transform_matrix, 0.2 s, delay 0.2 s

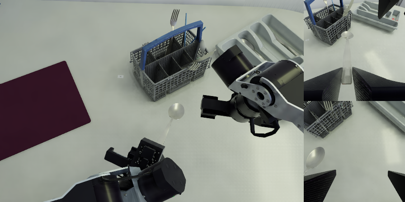R 279 -149 243, 25 -5 -97, -16 -99 1, 87. L 194 34 228, 64 -27 -72, -42 -91 -3, 15. Camera 13 50 833, 46 -2 -89, -1 -100 2
right matrix: 0.955 -0.162 0.248 0.279 -0.155 -0.987 -0.051 -0.149 0.253 0.010 -0.968 0.243; gripper: 0.087
left matrix: 0.647 -0.416 0.639 0.194 -0.318 -0.909 -0.270 0.034 0.694 -0.029 -0.720 0.228; gripper: 0.015

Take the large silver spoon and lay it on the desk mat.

right matrix: 0.955 -0.163 0.249 0.279 -0.155 -0.987 -0.050 -0.149 0.254 0.009 -0.967 0.243; gripper: 0.088
left matrix: 0.649 -0.403 0.645 0.186 -0.306 -0.915 -0.263 0.058 0.696 -0.027 -0.717 0.230; gripper: 0.000
